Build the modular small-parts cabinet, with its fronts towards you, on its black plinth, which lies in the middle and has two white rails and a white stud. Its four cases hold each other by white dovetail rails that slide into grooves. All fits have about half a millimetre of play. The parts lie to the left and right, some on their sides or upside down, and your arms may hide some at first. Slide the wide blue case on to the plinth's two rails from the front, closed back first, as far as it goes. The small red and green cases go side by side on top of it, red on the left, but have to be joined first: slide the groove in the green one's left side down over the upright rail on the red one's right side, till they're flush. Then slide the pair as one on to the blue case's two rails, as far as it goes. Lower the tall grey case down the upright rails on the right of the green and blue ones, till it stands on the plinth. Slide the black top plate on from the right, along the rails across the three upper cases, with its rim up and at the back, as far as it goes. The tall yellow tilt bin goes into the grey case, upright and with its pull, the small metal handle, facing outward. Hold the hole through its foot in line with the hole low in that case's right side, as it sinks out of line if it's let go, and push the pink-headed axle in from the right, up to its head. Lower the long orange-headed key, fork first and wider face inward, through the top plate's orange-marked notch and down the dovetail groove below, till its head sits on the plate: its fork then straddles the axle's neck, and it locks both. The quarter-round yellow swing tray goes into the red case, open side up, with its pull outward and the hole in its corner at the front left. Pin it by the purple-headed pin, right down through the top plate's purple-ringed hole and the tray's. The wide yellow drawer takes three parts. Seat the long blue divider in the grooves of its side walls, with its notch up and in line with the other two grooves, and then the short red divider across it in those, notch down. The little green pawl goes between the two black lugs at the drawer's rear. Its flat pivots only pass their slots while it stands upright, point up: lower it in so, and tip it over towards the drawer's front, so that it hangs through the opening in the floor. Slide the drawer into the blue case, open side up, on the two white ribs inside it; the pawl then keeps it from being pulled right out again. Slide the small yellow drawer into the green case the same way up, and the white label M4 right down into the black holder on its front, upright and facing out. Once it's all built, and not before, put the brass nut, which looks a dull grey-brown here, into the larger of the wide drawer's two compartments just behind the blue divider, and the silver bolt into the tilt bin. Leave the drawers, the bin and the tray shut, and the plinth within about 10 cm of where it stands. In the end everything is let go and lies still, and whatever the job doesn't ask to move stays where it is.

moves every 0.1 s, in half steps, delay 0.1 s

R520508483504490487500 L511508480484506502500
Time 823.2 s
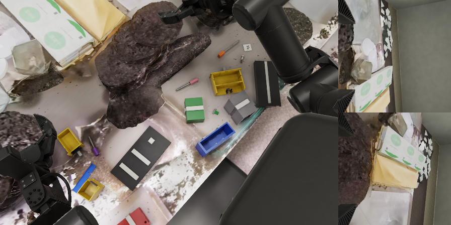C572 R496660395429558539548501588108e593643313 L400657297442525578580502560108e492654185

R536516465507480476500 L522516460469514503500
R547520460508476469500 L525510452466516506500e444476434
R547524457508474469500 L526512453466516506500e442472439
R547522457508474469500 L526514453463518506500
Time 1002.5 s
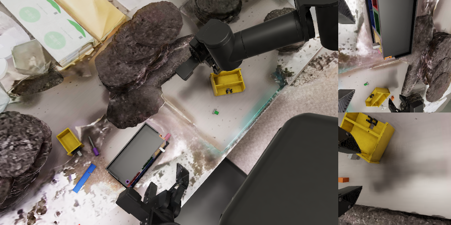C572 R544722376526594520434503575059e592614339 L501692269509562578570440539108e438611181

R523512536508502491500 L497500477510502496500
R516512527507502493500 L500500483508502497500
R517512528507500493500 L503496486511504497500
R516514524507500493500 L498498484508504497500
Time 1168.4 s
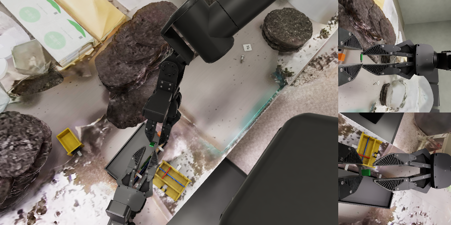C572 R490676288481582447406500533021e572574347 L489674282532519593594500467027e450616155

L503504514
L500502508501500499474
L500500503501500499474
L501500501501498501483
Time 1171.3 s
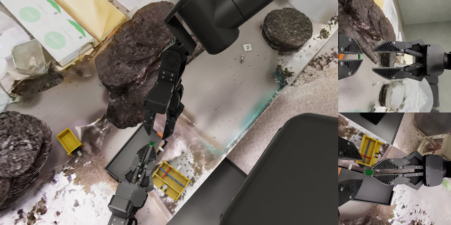C572 R491671291481582447406499533036e575572347 L489675284532519593595500467011e450617156

R503504500500502500525 L507554467473508516490
R501504499500502500540 L511562460468510519490
R503506500500504500531 L512558462469510517490
R504508499500504500540 L514558460468510516490
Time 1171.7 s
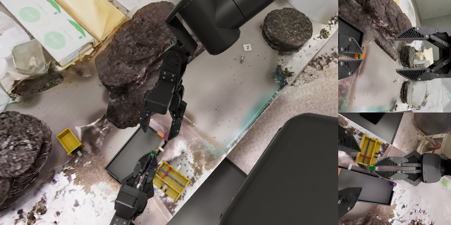C572 R491671291480582447406499534077e576572347 L490687277533542585592504462011e449613155

R506508497501504499531 L514558460468510516490
R521528484500516500521 L512552464471510516490
R536546474500528503509 L511550466472510515490
R541542475497522500500 L512534479480508509490
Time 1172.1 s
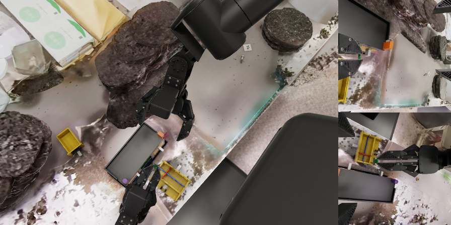C572 R494676289472582451411497545108e579574347 L491699269531564570589506455011e448612156

R539540471497520500500 L514534477482508507490
R538548473500528503500 L514546469476510510490
R539542471497520500500 L512536476480508509490
R539542471496520501500 L512534479480508509490
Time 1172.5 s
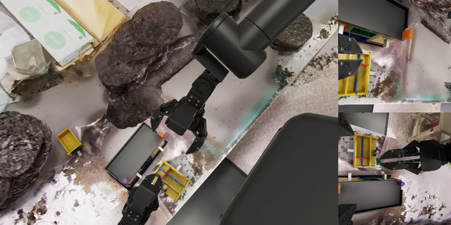C572 R501684284463581455419496559108e585580348 L492707264530575558586505450011e447614159

R538548473497528506500 L511546469475510512490
R545544471496522499500 L512536476480508509490
R543544470494522500500 L512538479482508507490
R539548471496528504500 L512552470476510510490
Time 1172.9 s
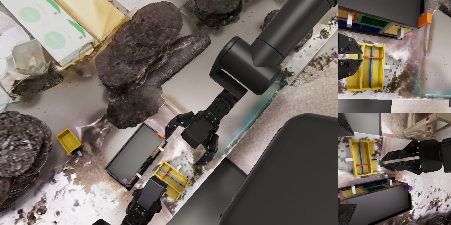C572 R506691280451579462432492573108e590588347 L493716258526586544583503444011e446618165

R545544468494520500500 L512542476480508509490
R542542468494520503500 L510540490489506503490
R539548471493528507500 L507550496493504502490
R545548471493522502500 L506542494494502503490e516526512
